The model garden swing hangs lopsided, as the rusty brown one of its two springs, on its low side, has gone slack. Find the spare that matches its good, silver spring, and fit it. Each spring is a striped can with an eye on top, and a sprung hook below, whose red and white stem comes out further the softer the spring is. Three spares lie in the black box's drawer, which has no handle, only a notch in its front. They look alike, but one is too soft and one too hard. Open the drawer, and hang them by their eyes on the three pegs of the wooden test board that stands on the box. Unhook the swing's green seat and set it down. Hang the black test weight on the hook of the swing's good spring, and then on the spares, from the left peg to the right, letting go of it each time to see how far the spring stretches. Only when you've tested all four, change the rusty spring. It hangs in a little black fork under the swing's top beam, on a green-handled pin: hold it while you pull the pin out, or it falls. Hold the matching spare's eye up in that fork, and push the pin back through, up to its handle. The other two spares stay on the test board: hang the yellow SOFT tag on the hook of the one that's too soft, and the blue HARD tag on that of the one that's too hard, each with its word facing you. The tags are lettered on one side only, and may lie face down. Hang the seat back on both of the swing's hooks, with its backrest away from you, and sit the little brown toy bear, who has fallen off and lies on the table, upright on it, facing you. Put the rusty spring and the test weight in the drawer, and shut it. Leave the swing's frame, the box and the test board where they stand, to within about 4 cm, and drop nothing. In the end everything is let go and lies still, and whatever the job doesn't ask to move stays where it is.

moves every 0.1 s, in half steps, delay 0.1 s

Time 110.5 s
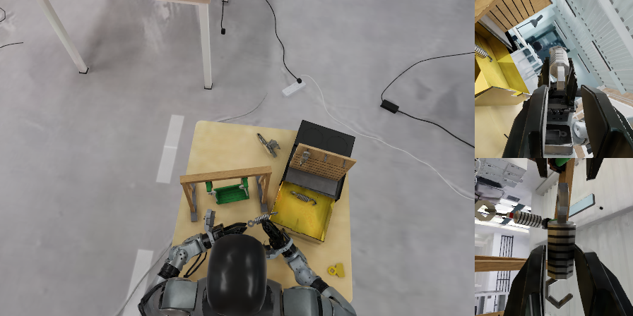C566 R525732305436463567494415448020e576724238 L514734298592473528492416447026e449736245

R520488510504508501490
R518486511504508501490
R518486511506508501490
R520488510506508499490
R520488510504508499490
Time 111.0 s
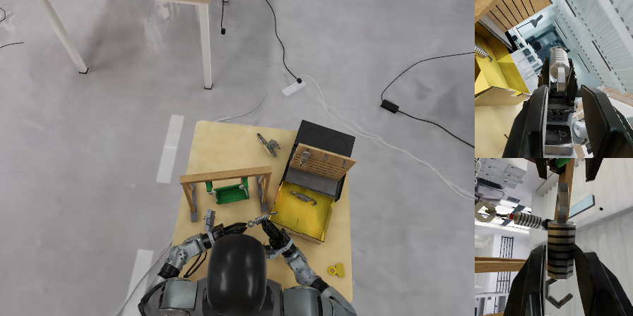C566 R525732304435463567494415448020e576724238 L514734298592473528492416447026e449736245

R520488510504508501490
R520488510504508501490
R520488510504508501490
R518488511504508499490
R518488511504508499490
R518488511504508499490
R520486510504508501490
R520486510504508501490
R516490509504506501490
R514490508504506501490
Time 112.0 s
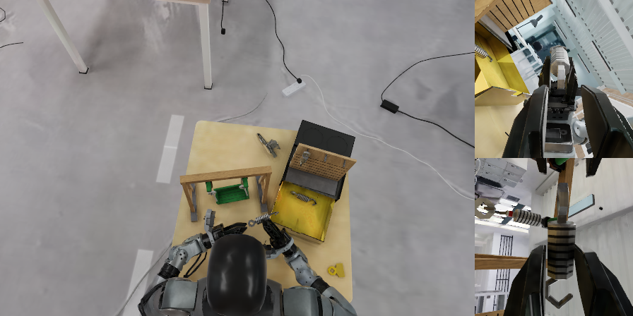C566 R526731305436463567494415447020e576724238 L514734298592473528492416447026e449736245

R514492508504506499490
R514492510504506499490
R514492510504506499490
R514492508502506502490
R514492508502506502490
R514492508504506499490
R514492508504506499490
R514492508504506499490
R514492510502506502490
R514492508502506502490
R509494506
R509494504
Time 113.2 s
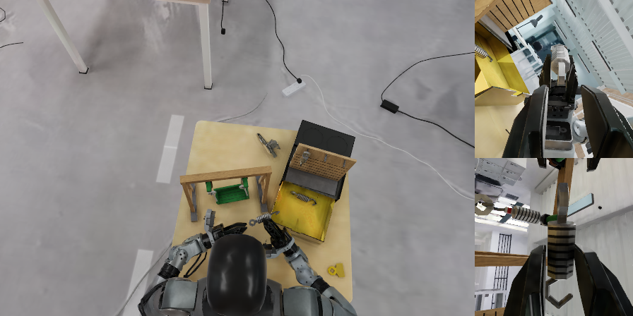C566 R527731305436463567493416447020e576724238 L514734298592473528492416447026e449736245

R509494504
R509494504
R509494506
R509494506
R507496505
R505496503
R505496503
R504498501
R502498502
